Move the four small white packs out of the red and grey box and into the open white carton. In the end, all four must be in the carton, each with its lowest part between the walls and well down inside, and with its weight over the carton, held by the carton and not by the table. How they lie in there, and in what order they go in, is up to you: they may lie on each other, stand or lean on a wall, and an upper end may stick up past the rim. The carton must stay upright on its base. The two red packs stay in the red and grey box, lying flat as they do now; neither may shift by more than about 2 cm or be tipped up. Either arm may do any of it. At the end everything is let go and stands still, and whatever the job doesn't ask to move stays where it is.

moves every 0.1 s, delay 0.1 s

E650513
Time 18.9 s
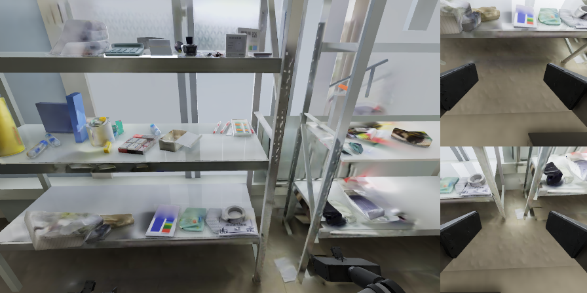C526 R595674375499565576600502500086e603636251 L399692357498570572600501502086e394639233 E503527

R502499500 E650513
R502499500 E604505
E536501
R502500499
R502500499
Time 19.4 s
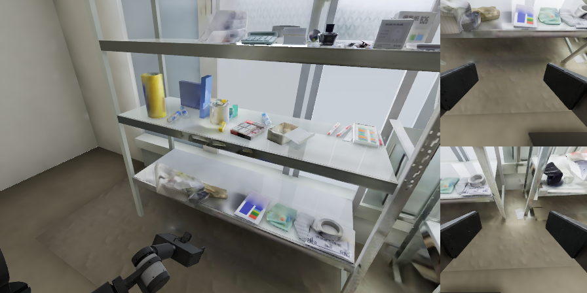C529 R652671307536565566587502450086e597634195 L473690389534570563588501452086e407636284 E530529

hold
L497495504
L493490508
L485479516500499500500
L479471523500498500500
L474462531501497500495
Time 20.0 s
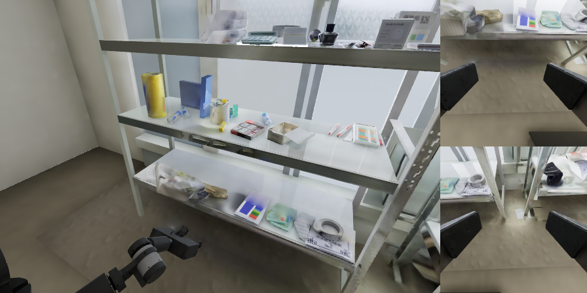C529 R652671307537565566587502450086e596634195 L469684394534570563588500453086e404635289 E530529

L470457535501497500495
L469456535501498500495
L469456535501497500500
L469454534501497500495
L469453532500498500500
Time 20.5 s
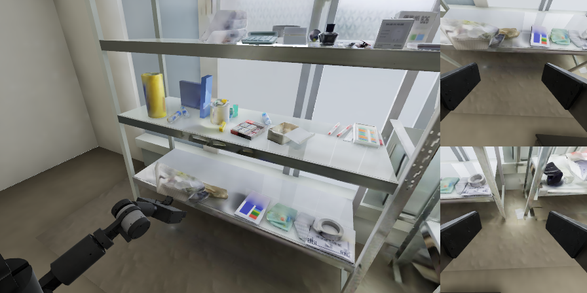C529 R652671307537565566587502450086e596634195 L452661412530569565591501458080e394629306 E530529

L469451527500497500495
L468448523501497500500
L468447518501497500495
L467445514501497500500
L468445508501497500495
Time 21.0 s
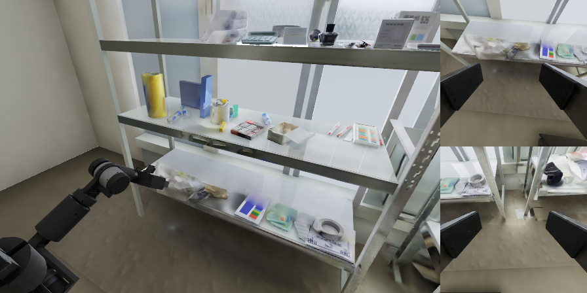C529 R652672307537565566587502450086e596634195 L434634425526569567593501463073e386616321 E530529

L467442504501497500495
L470444498500497499494e492476517
L469442495500497499500e493474517
L471444494501497500495
L472447494501497500500
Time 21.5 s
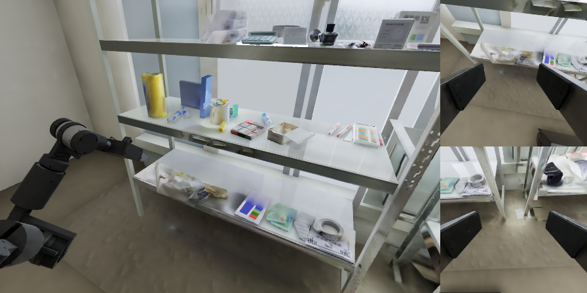C529 R652672307537565566587502450086e596634195 L417604425523569569595501468066e379602331 E530529

L477456495501497500500
L481465496
L482482496
L483497496500499500500
L488506497
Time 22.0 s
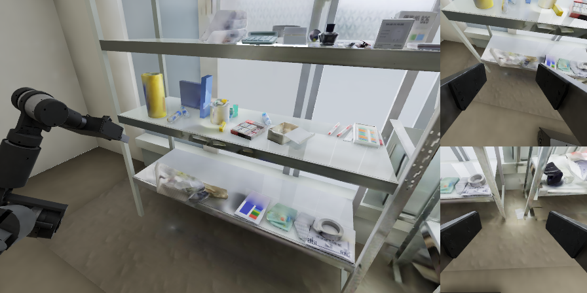C529 R652672307537565566587502450086e596634195 L406586422520567571596501472064e375592335 E530529

L493509498e505512496
L496506499e505508499
hold
hold
hold
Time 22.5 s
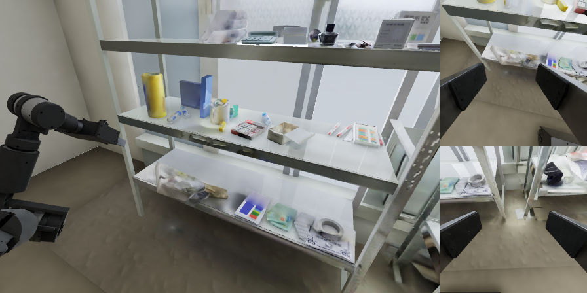C529 R652672307537565566587502450086e597634195 L403589421520568571596501472064e376594334 E530529

B505501495
B510502490
B515504485
B518505483
B519505481
B519505480
B519505480
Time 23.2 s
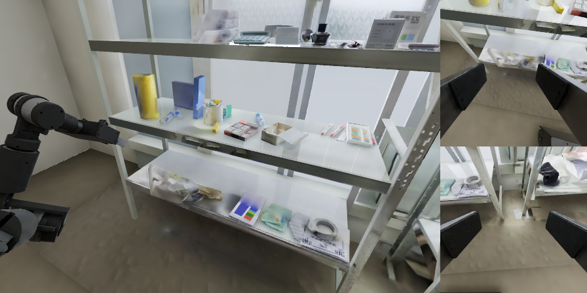C528 R656672310536565566587502451086e601634198 L405590423519568571596501473064e379595335 E530529

B519505480
B519505480
B519505480
B519505480
B519505481
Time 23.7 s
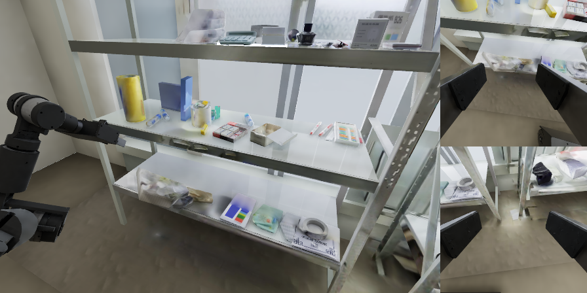C528 R654669308536565566587502450086e599631197 L405587422520568571596501473064e378592335 E530529

B519505480
B519505481
B518505480
B518505480
B518506480
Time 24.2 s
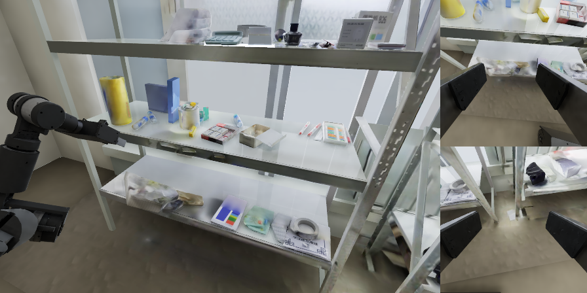C529 R658672309537565566587502450086e602634198 L409590425520568571596501472064e381595337 E530529

B519506480
B519506480
B519505481
B519505481
B519505481
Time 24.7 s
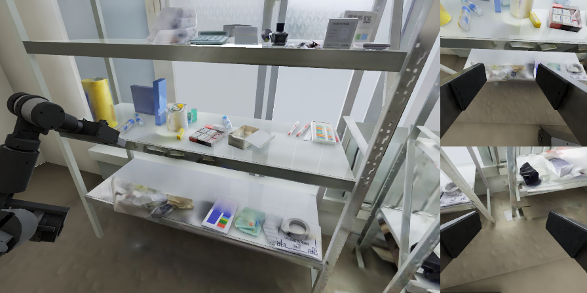C529 R656673309537565566587502450086e600635197 L407590424520568571596501472064e379596336 E530529

B519505480
B519505480
B519505480
B518505480
B518506480
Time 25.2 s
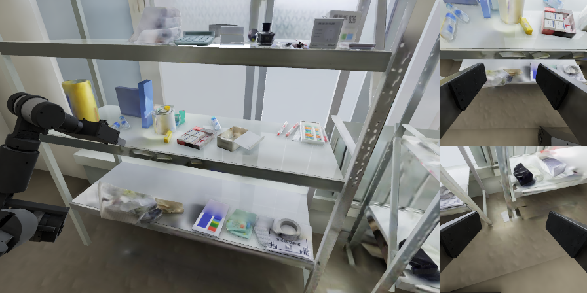C529 R655672309536565566587502451086e600634197 L406590422519568571596501473064e379595334 E530529

B518506480
B519506480
B519505481
B519505481
B519505481
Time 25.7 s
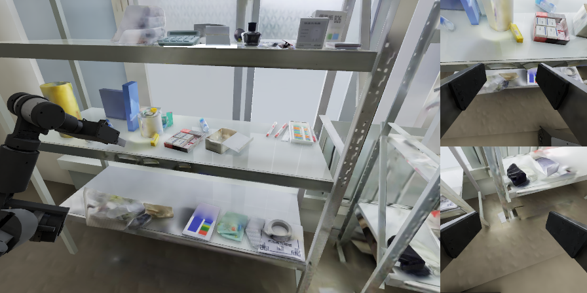C528 R654673310536565566587502450086e599635199 L404590424520568571596501473064e377596336 E530529

B519505480
B519505480
B519505480
B519504480
B519504480
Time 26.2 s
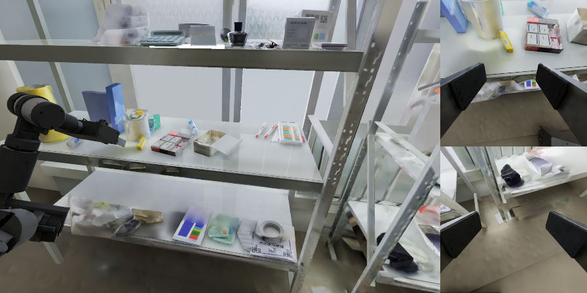C528 R650668307537565566587502450086e594630196 L401586422520568571596501472064e373591335 E530529

B519504480
B519504480
B519504480
B519504480
B519504481
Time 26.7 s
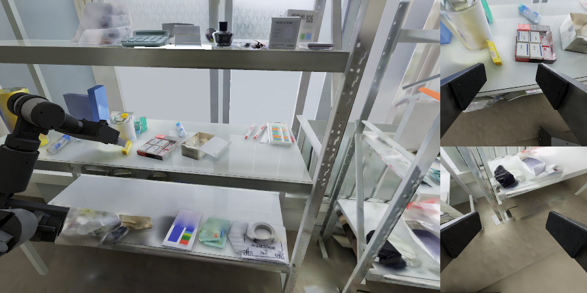C528 R648671307537565566586502450086e592633196 L400588423520568571596501472064e372594336 E530529

B519504481
B519503480
B519503480
B514502486
B509502491
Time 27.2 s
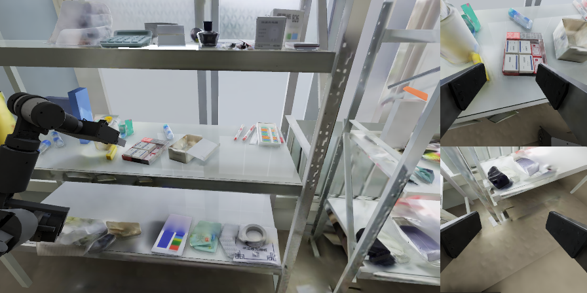C528 R657675311537565566587502450086e601637199 L408592426520568571596501472064e380598337 E530529

B505501495
hold
hold
hold
hold
L502504505499500500489
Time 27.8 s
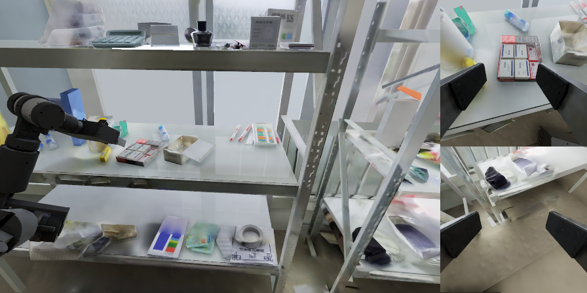C529 R654673308537565566587502450086e598635196 L405591423520568571596501472064e378595335 E530529

L504508509497500501489
L507515516493500502480
L510519522491500503482
L510519522492500503476
L508518520492500502481
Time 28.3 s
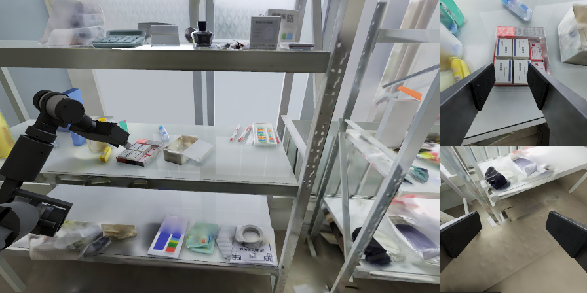C529 R654673308537565566587502450086e598635196 L409599430518576563596501472034e379591339 E530529

L505517513495500501482
L503516508499500500486
L502514504500500500492
L501510501
L500508500
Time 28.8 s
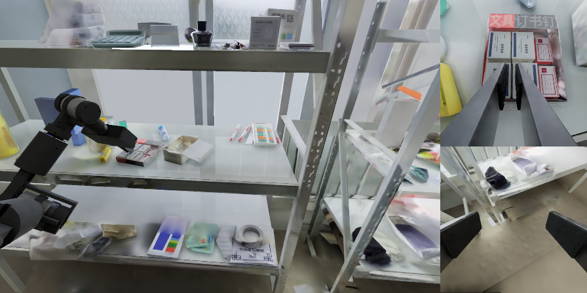C529 R654673308537565566587502450086e598635196 L411606435516579559596501472009e381589342 E530529

L500507500
L501503500500500500507
L501501500500500500508
L502501500500500500512
L502500499500500500509
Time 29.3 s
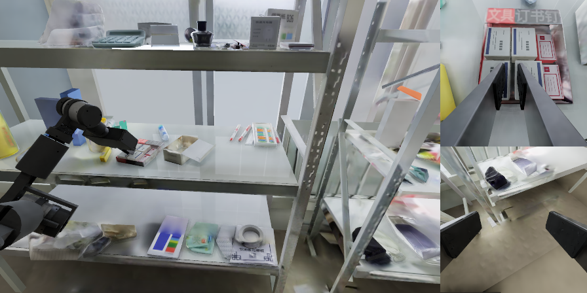C529 R654673307537565566587502450086e598635196 L411608436516579559596501472014e381591341 E530529

L501495499
L500490500
L505490499500500500514
L510491497500500500514
L512495496500500500514
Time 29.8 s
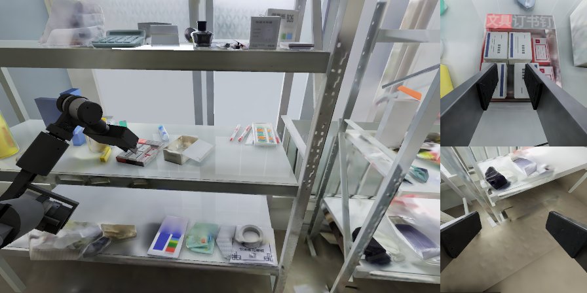C529 R654673307537565566587502450086e598635196 L413606435516579559596501472034e382589342 E530529

L512499496500500500510
L508501497
L505501499
L502500500
hold
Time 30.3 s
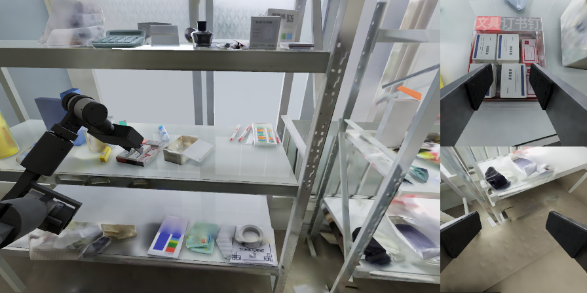C529 R654673307537565566587502450086e598635196 L417605434516579559596501472046e384589343 E530529

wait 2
L502505501
L504509502
L503511502
L501513501
L500510500
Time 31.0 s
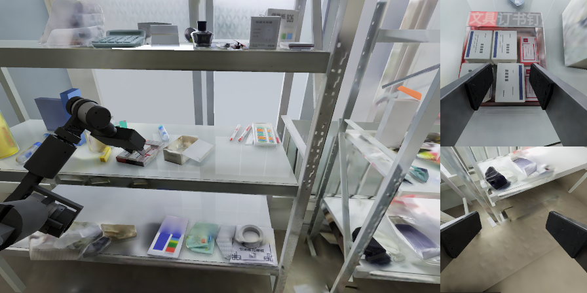C529 R654673307537565566587502450086e598635196 L418608434516579559596501472046e384591342 E530529

L499507500
L500503500500500500480
L500500500500501500480
L500499500500501500492
L500500500500500500495
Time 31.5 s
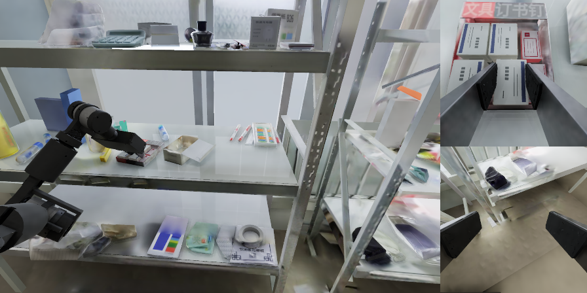C529 R654673307537565566587502450086e598635196 L418611434516579559596501471032e384593341 E530529

L500500500500500500495
L500500500500500500494
L500493499501500500505
L500487499
L499474498503500499500
L499463497506500498500
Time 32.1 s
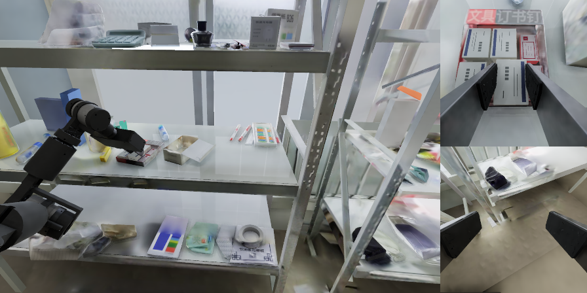C529 R654673307537566566587502450086e598635196 L419607434517579559596502471032e384592342 E530529

L505465499507501498500
L511470501507501497500
L527481505505502498500
L540492508503504499500
L552497510502506499500
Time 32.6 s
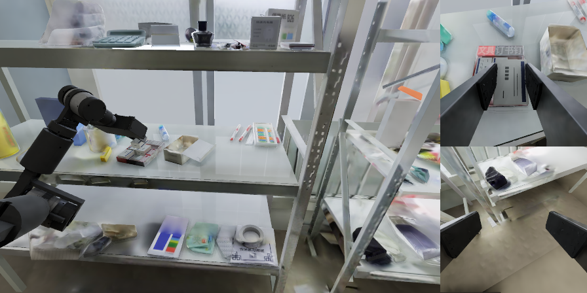C529 R654673307537566566587502450086e598635196 L426593435521571567595501468032e386588345 E530529

L557499512501506500500
L555502511500505501500
L549502511499503500500
L539502509498502500500
L532501507499502501500
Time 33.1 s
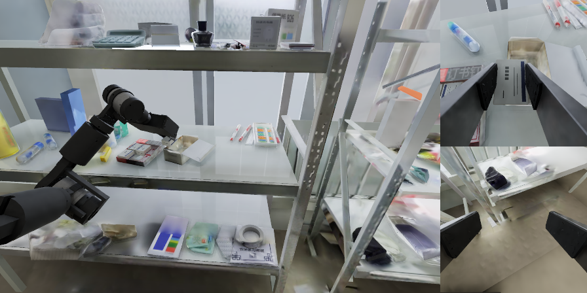C529 R654673307537566566587502450086e598635196 L454594441527572565592501461032e401584352 E530529

L522501504
L513501502499501500500
L506500501
hold
hold
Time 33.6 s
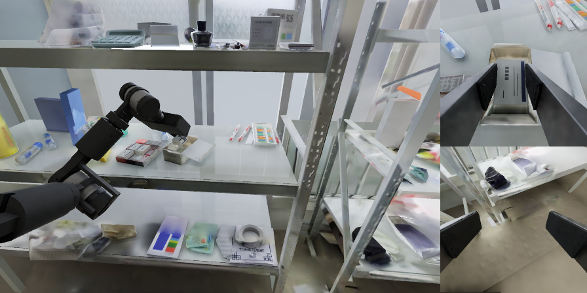C529 R654673307537566566587502450086e598635196 L462594443527573563591501459033e408581354 E530529

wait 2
L502501506
L504502511499501501500
L508503520497501501500
L511504527496501501500
L508514519496501502500
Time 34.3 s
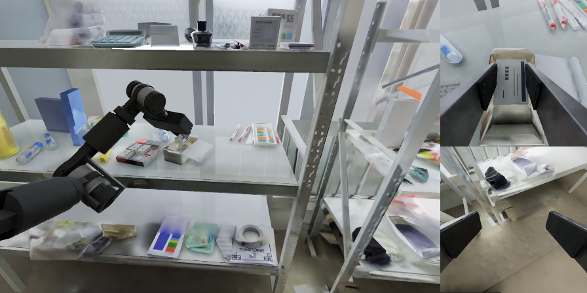C529 R654673307537566566587502450086e598635196 L464596449527575560591502458033e412577355 E530529

L504524510496500502500
L503523504
L501521501498500501500
L500518500
L500512500
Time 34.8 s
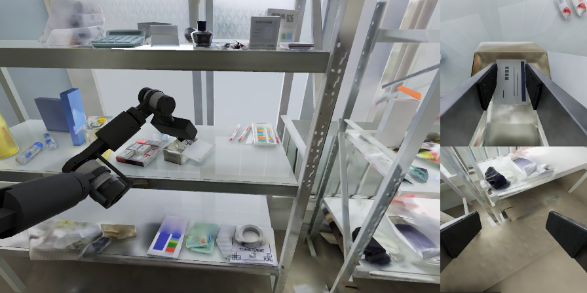C529 R654673307537566566587502450086e598635196 L466606453525579556590501457033e417574356 E530529

L500510500
L500508500
L500505500500500500514
L500501500500500500510
L499500500
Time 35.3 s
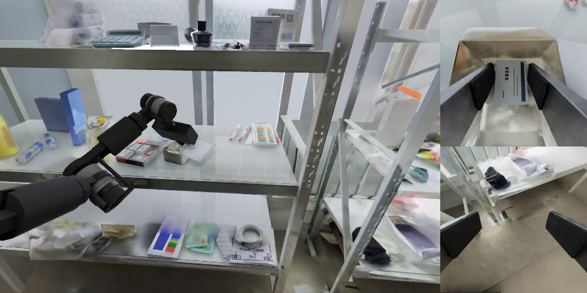C529 R654673307537566566587502450086e598635196 L467610453525579556590502457042e417577355 E530529

hold
Le505501499
Le505501500
hold
hold
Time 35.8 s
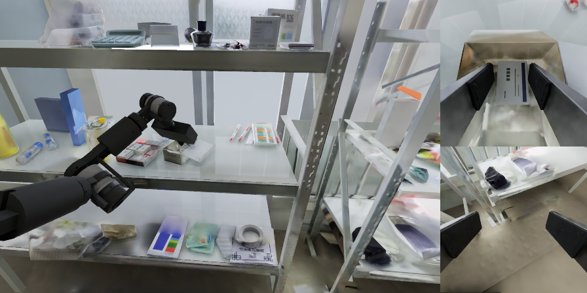C529 R654673307537566566587502450086e598635196 L466610454525579556590502457043e418577355 E530529

L500493501
L500486501499500500500
L499473498503500498500
L498462496507500496500
L486471494506499497500
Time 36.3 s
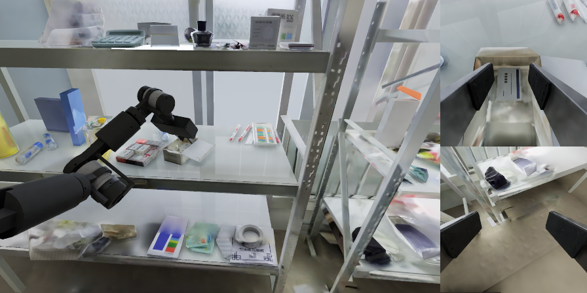C529 R654673307537566566587502450086e598635196 L467601453527576558590501457043e416576355 E530529

L476480493504498498500
L459491490501496500500
L448499487500495500500
L439502485499495500500
L438502485499495501500
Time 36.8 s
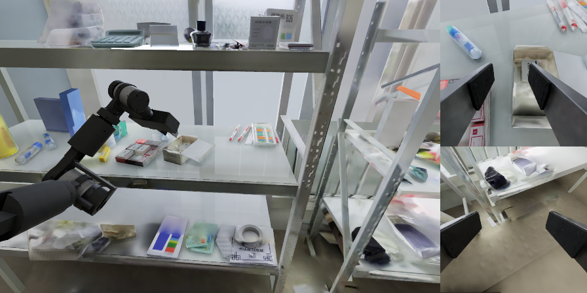C529 R654673307537566566587502450086e598635196 L448594447525573563592501462043e403581353 E530529

L437501485499495501500
L435501485499495500500
L443506487499495501500e477511486
L449511487498495501500e483511487
L463519490495497501500
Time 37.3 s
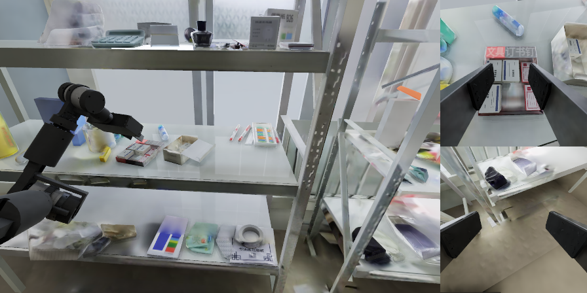C529 R654673308537566566587502450086e598635196 L415596439519575564596501470043e386586345 E530529

L476524495494499502500
L486519497496499502500
L493513498
L496506500
hold
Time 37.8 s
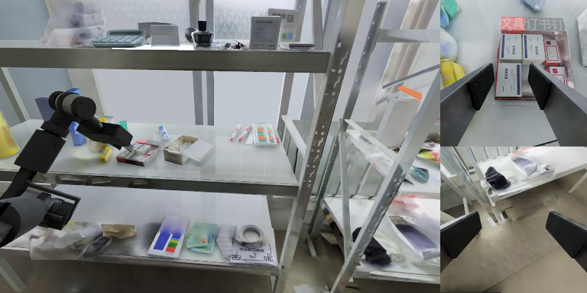C529 R654673307537566566587502450086e598635196 L406605437516579559596501472043e383589342 E530529

hold
hold
L499504502499501500484
L499509504499501500484
L499510502500500499477
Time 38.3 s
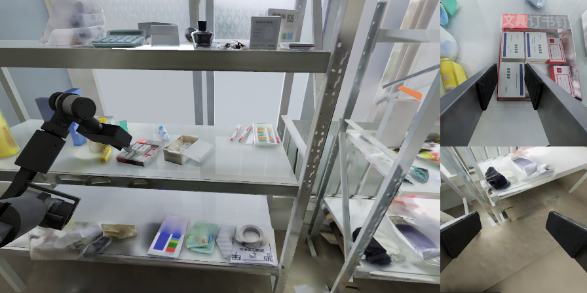C529 R654673307537566566587502450086e598635196 L405606437516580558596501472032e383589342 E530529

L499508500500500500481
L499504500499500500493
L500501500
L504500499
L507500498
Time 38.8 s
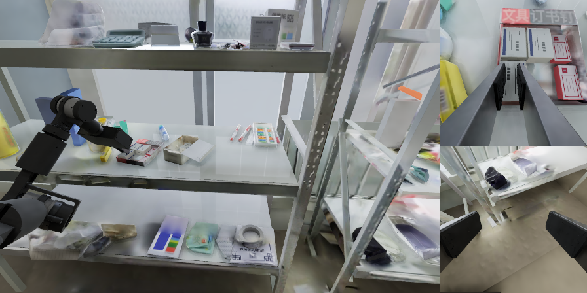C529 R654673307537566566587502450086e598635196 L405609438516580558596501472013e383590342 E530529

L507501498
L506501498
L506500498
L506500498
L505500498
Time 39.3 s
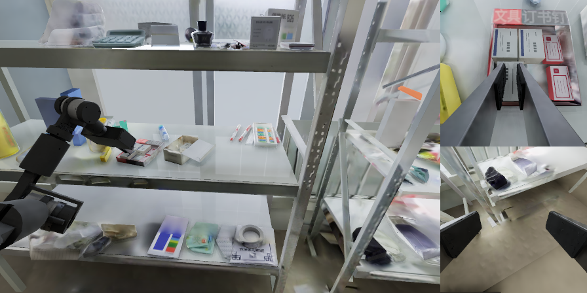C529 R654673307537566566587502450086e598635196 L409608437516580558596501472012e384591342 E530529

L503500498
L501497500
L499494501
L498492502500500500517
L498493502500500500517
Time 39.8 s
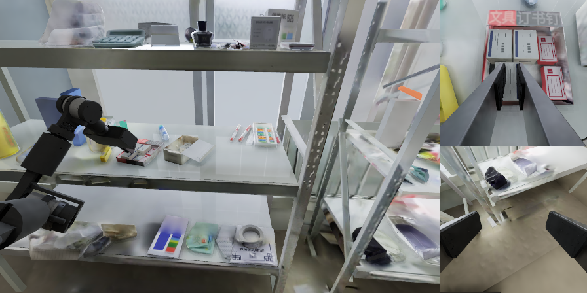C529 R654673307537566566587502450086e598635196 L410607437517580558596501471018e385591343 E530529

L499496502500500500525
L499497501500500500520
L499497501500500500506
hold
hold
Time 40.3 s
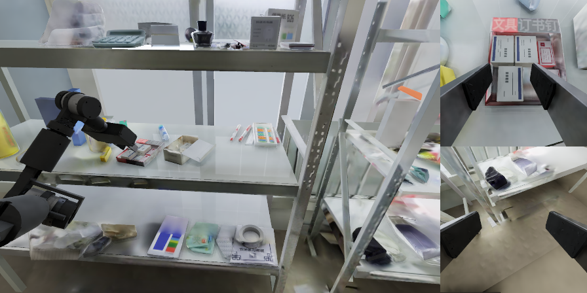C529 R654673307537566566587502450086e598635196 L410605437517580558596500471049e385589343 E530529

L500502500
L500500500
L500500500
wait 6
L501504500
L502508501501500500500
L501511501
L500512500
L500510499
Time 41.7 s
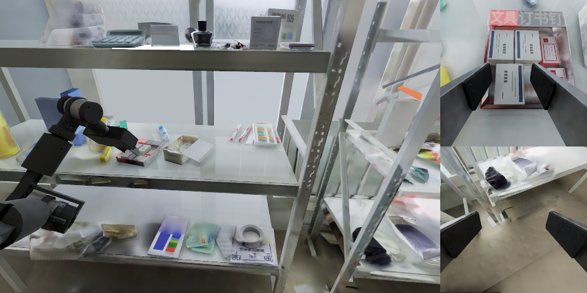C529 R654673307537566566587502450086e598635196 L410608437517580558596501471049e385591342 E530529

L500506500
L500502500500500500477
L500500500500500500477
L500500500500500500491
L501500500500500500495
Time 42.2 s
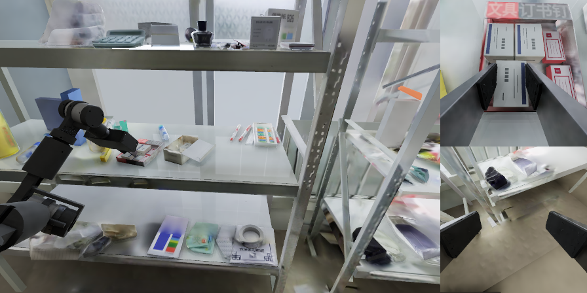C529 R654673307537566566587502450086e598635196 L410611437517580558596501471032e385593342 E530529

L501500500500500500495
L500500500500499500495
L499493499500499500505
L500486499
L500472498505501499500
L499460497509501498500
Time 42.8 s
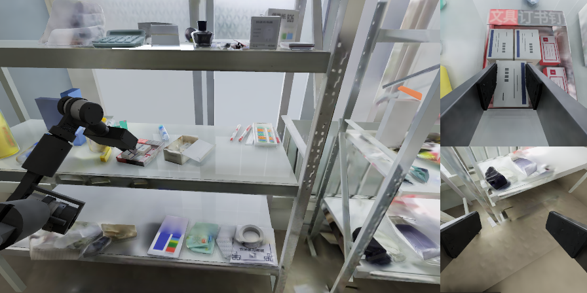C529 R654673307537566566587502450086e598635196 L410609437516580558596501472032e385591342 E530529

L507466498508501498500
L516471499507502498500
L534484501504503498500
L548496503501504499500
L557499504501505500500
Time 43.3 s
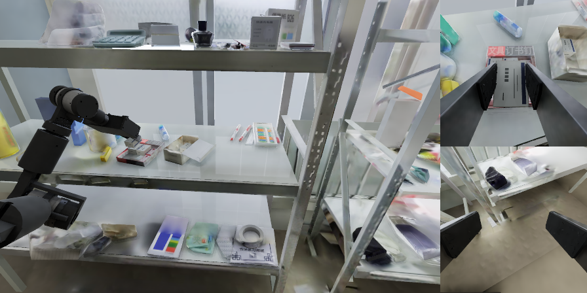C529 R654673307537566566587502450086e598635196 L417593437521571567595502469032e386590343 E530529

L563499505501505500500
L559501504499505500500
L556502504499504501500
L545502504499503501500
L535502503499502500500
